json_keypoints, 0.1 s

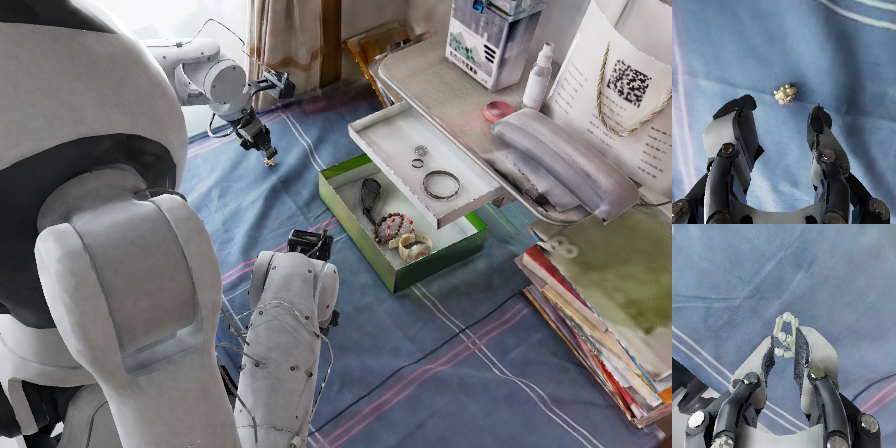R 241 -122 54, 26 27 -93, 72 -70 0, 17. L 380 285 52, 35 5 -93, 14 -99 0, 41. Camera -24 -572 920, 37 53 -77, 83 -56 1
{"right": {"points": [210.2, -154.7, 164.7, 228.4, -109.3, 53.6, 254.6, -134.9, 53.5]}, "left": {"points": [337.1, 279.1, 164.1, 383.8, 255.2, 52.0, 375.4, 315.2, 52.1]}}

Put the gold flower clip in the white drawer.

{"right": {"points": [210.1, -155.0, 164.6, 234.2, -115.2, 53.5, 248.5, -129.2, 53.4]}, "left": {"points": [338.8, 278.9, 162.8, 385.5, 255.0, 50.7, 376.1, 315.2, 50.5]}}
